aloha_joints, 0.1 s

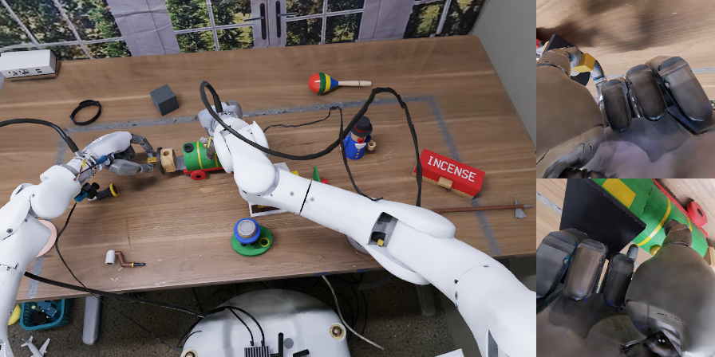R joints -16 -14 -64 -90 -61 -46 46, 609 44 88, 1 1 -100, -99 13 -1, 44, tips -49 -142 228, -46 -198 228, -17 -148 123, 4 -150 118, 19 -160 112. L joints 38 44 25 -72 20 -21 -16, 614 196 54, 0 -50 -87, 100 8 -5, 12, tips -64 149 220, -64 170 221, -34 144 125, -13 145 122, 3 153 113. Camera 44 12 879, 50 -9 -86, -17 -98 0
[0.656, 0.768, 0.437, -1.258, 0.344, -0.361, -0.283, 0.12, -0.064, 0.149, 0.220, -0.064, 0.170, 0.221, -0.034, 0.144, 0.125, -0.013, 0.145, 0.122, 0.003, 0.153, 0.113, -0.271, -0.238, -1.120, -1.568, -1.060, -0.795, 0.803, 0.47, -0.049, -0.142, 0.228, -0.046, -0.198, 0.228, -0.017, -0.148, 0.123, 0.004, -0.150, 0.118, 0.019, -0.160, 0.112]

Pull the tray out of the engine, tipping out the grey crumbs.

[0.631, 0.798, 0.427, -1.165, 0.324, -0.454, -0.287, 0.00, -0.064, 0.149, 0.220, -0.064, 0.170, 0.221, -0.034, 0.144, 0.125, -0.013, 0.145, 0.122, 0.003, 0.153, 0.113, -0.274, -0.238, -1.121, -1.556, -1.058, -0.798, 0.806, 0.46, -0.049, -0.142, 0.228, -0.046, -0.198, 0.228, -0.017, -0.148, 0.123, 0.004, -0.150, 0.118, 0.019, -0.160, 0.112]
